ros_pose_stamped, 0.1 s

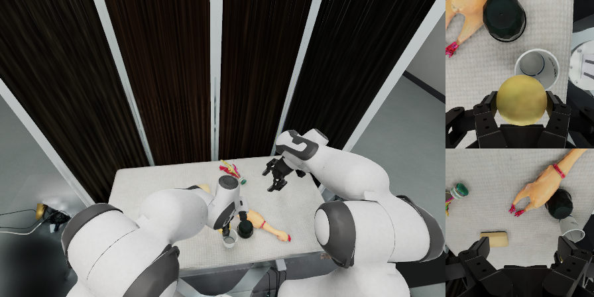R 490 -165 250, -7 49 -87, -99 -14 0, 85. L 319 27 144, -1 1 -100, -99 -11 1, 58. Camera -117 54 1071, 71 -1 -71, 2 -100 3
right_pose: {position: {x: 0.4899, y: -0.1652, z: 0.2501}, orientation: {x: -0.728, y: 0.635, z: 0.196, w: 0.169}}
right_gripper: {position: 0.0847}
left_pose: {position: {x: 0.3192, y: 0.0271, z: 0.1437}, orientation: {x: -0.746, y: 0.666, z: 0.006, w: 0.001}}
left_gripper: {position: 0.0578}

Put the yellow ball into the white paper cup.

right_pose: {position: {x: 0.4902, y: -0.1652, z: 0.2501}, orientation: {x: -0.728, y: 0.635, z: 0.195, w: 0.169}}
right_gripper: {position: 0.0849}
left_pose: {position: {x: 0.3008, y: 0.0264, z: 0.1507}, orientation: {x: -0.751, y: 0.660, z: 0.001, w: 0.003}}
left_gripper: {position: 0.0576}
